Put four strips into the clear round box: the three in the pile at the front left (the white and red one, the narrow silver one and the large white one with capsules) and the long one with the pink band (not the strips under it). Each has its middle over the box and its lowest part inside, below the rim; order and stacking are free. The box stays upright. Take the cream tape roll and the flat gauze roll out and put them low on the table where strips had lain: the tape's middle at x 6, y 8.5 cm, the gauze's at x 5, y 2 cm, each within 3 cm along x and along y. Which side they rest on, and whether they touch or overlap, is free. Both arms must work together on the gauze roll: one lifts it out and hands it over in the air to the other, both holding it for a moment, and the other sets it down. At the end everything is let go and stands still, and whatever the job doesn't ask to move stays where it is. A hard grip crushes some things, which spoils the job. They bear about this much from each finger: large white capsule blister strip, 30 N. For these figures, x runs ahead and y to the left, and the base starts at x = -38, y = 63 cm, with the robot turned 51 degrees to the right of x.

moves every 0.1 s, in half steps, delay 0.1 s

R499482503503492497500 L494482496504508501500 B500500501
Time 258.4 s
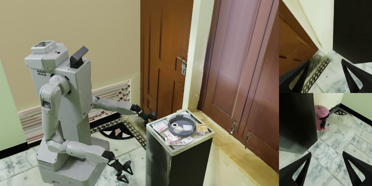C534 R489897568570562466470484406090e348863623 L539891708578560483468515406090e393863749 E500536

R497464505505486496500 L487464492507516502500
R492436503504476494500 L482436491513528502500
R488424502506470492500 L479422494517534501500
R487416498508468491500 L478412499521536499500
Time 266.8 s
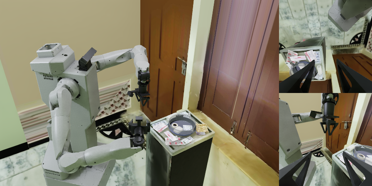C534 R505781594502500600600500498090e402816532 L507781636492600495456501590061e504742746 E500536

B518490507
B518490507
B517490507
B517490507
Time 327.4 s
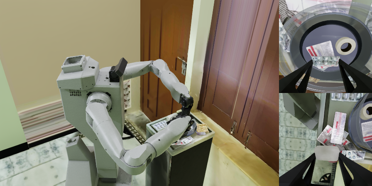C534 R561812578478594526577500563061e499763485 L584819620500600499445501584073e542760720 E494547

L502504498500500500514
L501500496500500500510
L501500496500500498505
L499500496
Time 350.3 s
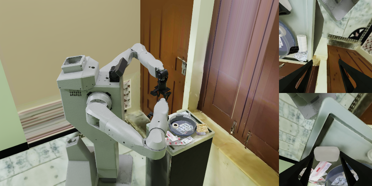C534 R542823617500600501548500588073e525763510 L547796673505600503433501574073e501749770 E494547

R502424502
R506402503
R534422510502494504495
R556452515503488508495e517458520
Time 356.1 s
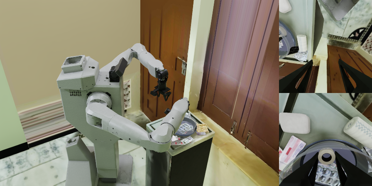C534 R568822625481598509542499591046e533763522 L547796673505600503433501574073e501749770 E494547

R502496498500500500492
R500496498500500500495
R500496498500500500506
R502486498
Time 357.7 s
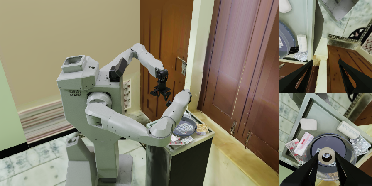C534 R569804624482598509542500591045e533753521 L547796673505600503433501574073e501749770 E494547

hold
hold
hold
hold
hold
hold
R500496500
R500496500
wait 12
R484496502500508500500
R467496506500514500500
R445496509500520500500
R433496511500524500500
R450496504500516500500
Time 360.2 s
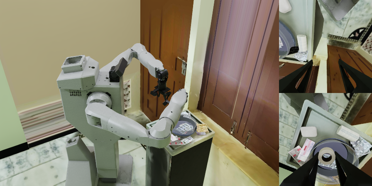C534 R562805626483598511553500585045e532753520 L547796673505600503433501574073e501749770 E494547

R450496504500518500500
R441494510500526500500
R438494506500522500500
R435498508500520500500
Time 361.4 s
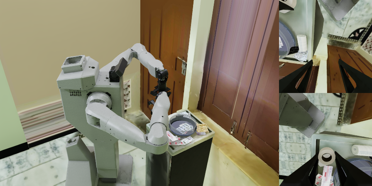C534 R535813631488598516579500561045e528759514 L547796673505600503433501574073e501749770 E494547

R498528498
R498524498e498530500
R500520500e496530502
R496522499
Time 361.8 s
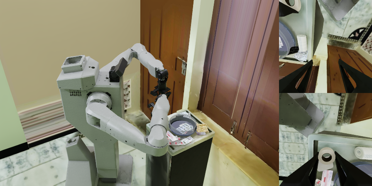C534 R535818631489598517579498562045e528763514 L547796673505600503433501574073e501749770 E494547

R496518497
R500514498
R500512498
R502514500
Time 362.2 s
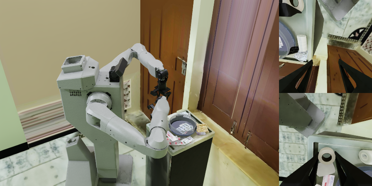C534 R535821631487598516579500562045e527767514 L547796673505600503433501574073e501749770 E494547

R500512498e496522502
R500508498498500500514e496520502
R494504499498500502510
R496502499498500502505
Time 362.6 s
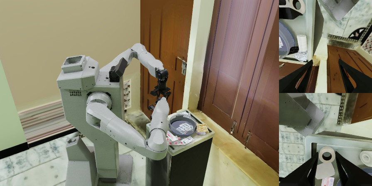C534 R534823631487598516579500562055e527770514 L547796673505600503433501574073e501749770 E494547

hold
hold
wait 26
R500476500
R500458500
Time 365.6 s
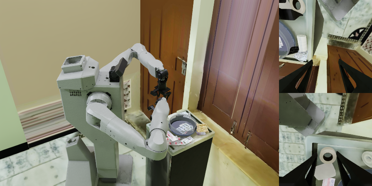C534 R534823630487598515579501562054e527768514 L547796673505600503433501574073e501749770 E494547

R504426501
R506402501
R522418479506502497500
R533446459508506499500
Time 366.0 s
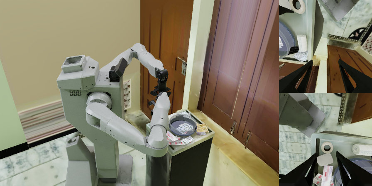C534 R537807630488598517579499561054e527763512 L547796673505600503433501574073e501749770 E494547

R537468443507508505500e463472446
R538486439505508507500e459478447
R549486439506508503500
R553488439510508501500
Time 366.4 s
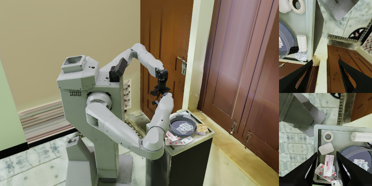C534 R543804618485597521581500558054e521759504 L547796673505600503433501574073e501749770 E494547

R533496455506506501500
R531500456506508503500
R536498451507506505500
R541498444509506505500
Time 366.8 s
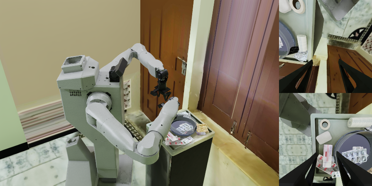C534 R550804610484595526583499555054e514760497 L547796673505600503433501574073e501749770 E494547

R534496453506508503500
R531500456507508505500e473492475
R536504451509506505500e473494475
R541506444508506503500
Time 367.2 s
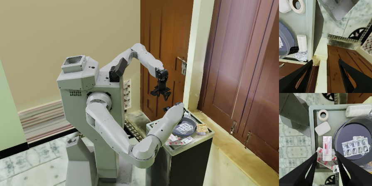C534 R556804601481593530586500551054e509760493 L547796673505600503433501574073e501749770 E494547

R537500455506508501500
R519516475
R507532489
R501534496
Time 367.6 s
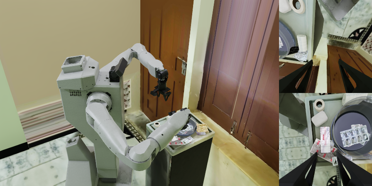C534 R563807593482592534588499547054e505761489 L547796672505600503433501574073e501749770 E494547

R501532494
R502522498
R504512499
R502510500
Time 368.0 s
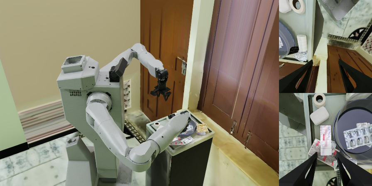C534 R563812593481592534588500548054e505763489 L547796672505600503433501574073e501749770 E494547

R502512502
R500516502
R500516500
R500516500
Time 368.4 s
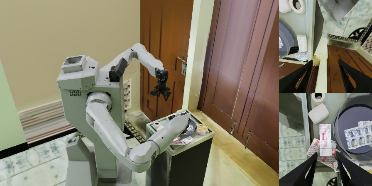C534 R563815592482592534588500548054e505764489 L547796672505600503433501574073e501749770 E494547

R500508502
hold
hold
hold
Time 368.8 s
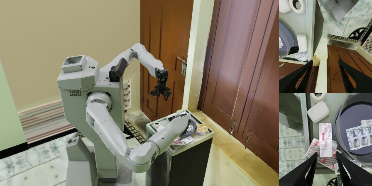C534 R563816592482592534588500548054e505765489 L547796672505600503433501574073e501749770 E494547

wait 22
R498506498
R494514499500500502500
R494518497
R496520497
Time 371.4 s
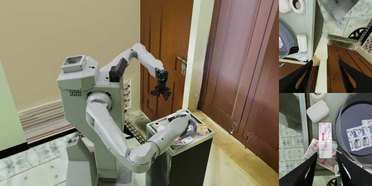C534 R562819592481592535588500548054e505766489 L547796672505600503433501574073e501749770 E494547

R500516498
R500514500
R500508500500500500495
R500502498500500500495e498510500
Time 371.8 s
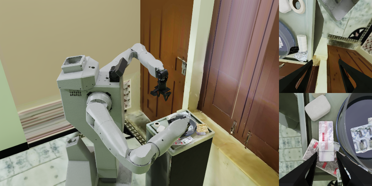C534 R562821592481592535588500548053e504767489 L547796672505600503433501574073e501749770 E494547

R500498498500500500492e498508500
R498500498500502502492
R496500499498502502492
R498498498498500502492
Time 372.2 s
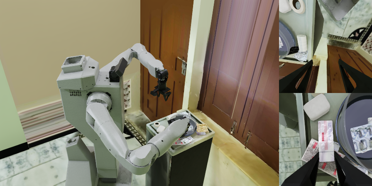C534 R563822593482592535588499548041e504768489 L547796672505600503433501574073e501749770 E494547

R500498498500500502492
R500498498500500500492
R500498498500500500495
R500496500500500500506
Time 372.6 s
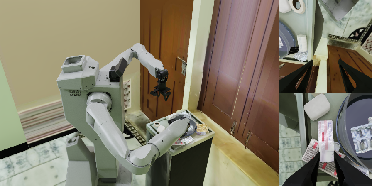C534 R563822592481592535588500548039e504768489 L547796672505600503433501574073e501749770 E494547

R500486500
R500474500
R496456497
R498438496
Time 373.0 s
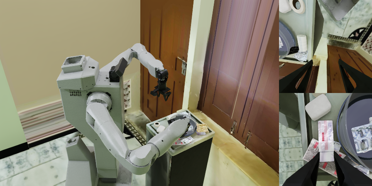C534 R562820592480592534588501548040e504767489 L547796672505600503433501574073e501749770 E494547

R497420494
R497412490
R495428491
R497446492
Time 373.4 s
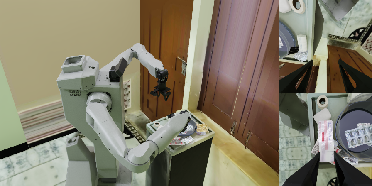C534 R561807591480592534588501548040e504763488 L547796672505600503433501574073e501749770 E494547

R498470496
R498486500
R500494500
R500494500
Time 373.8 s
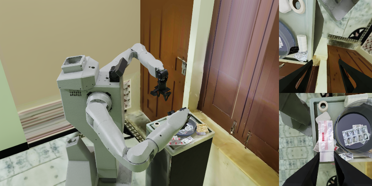C534 R561802590481592535588500548040e504761488 L547796672505600503433501574073e501749770 E494547

R500494500
R498494500
R500494500
R500496500
R500496500
R500496500
R500496500
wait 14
R511496511498500498500
R525496521496500497500
R541496539491498495500
R553496554491498495500
R538494543494498497500
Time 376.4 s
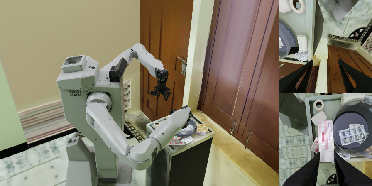C534 R567802595483594531588500547040e509760493 L547796672505600503433501574073e502749770 E494547

R538494541493498495500e546472542
R548498542489498495500e551470550
R559490547491498493500
R556492559491496491500
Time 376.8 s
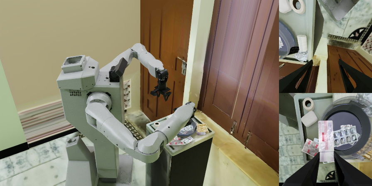C534 R575803601485595526588501547040e517757501 L547796672505600503433501574073e502749769 E494547

R554504556489498493500
R543508549489498495500
R528522533494498497500
R514532518
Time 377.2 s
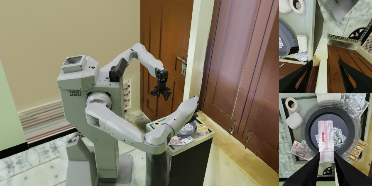C534 R584804611489597520587500549040e527756512 L547796672505600503433501574073e502749769 E494547

R509536507
R507530505
R504524501
R502518504
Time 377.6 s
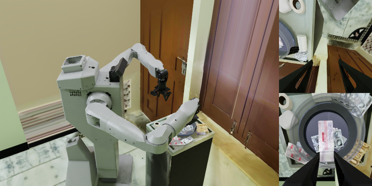C534 R585810612488597519588501548040e528758514 L547796672505600503433501574073e501749770 E494547

R502518504
R502514504
R500516502
R500516502
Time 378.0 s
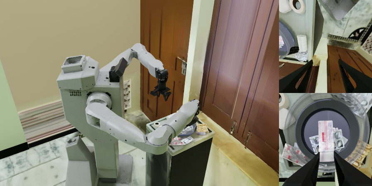C534 R586813612489597519588501548040e528759514 L547796672505600503433501574073e501749770 E494547

R502516502
R502512504e501516504
R501506504500498498514e501512504
R498506502500500500509
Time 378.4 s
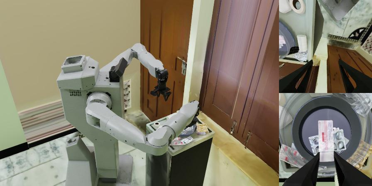C534 R586815612490598520587500549042e528761514 L547796672505600503433501574073e501749770 E494547

hold
hold
hold
hold
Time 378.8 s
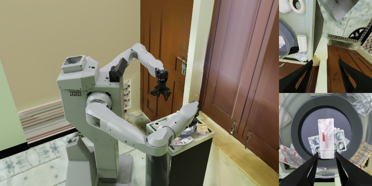C534 R586816612489598519587500549049e528761514 L547796672505600503433501574073e501749770 E494547

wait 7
R500480500
R500464500
R496436501500500500540
R492414501500500498540
R468400502502500498527
R446400503502500498508
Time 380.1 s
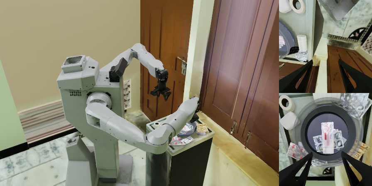C534 R583803614489598519587500549088e528756513 L547796672505600503433501574073e501749770 E494547

R433410497
R433416495e476436471
R439424496e477434475
R449426497
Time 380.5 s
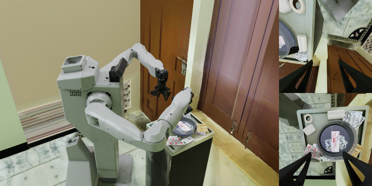C534 R569788614487597519587502549089e525747509 L547796672505600503433501574073e501749770 E494547

R466442498
R475460497
R487484496e491472493
R496492497e493478495
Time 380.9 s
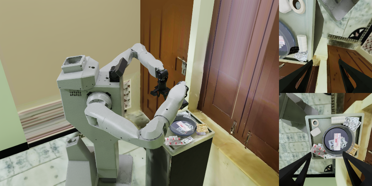C534 R563781614488597519587501549089e523741507 L547796672505600503433501574073e501749770 E494547

R503490496
R502488498
R502492498
R502492498
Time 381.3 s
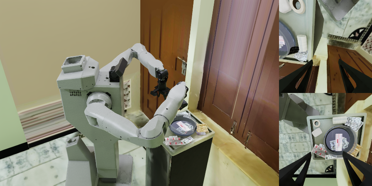C534 R563780614488597519587501549089e522739507 L547796672505600503433501574073e501749770 E494547

R502494498
R502494498
R502496500
R500496500
hold
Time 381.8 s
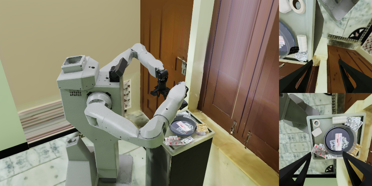C534 R563780614488597519587501549089e522739507 L547796672505600503433501574073e501749770 E494547

hold
hold
hold
hold
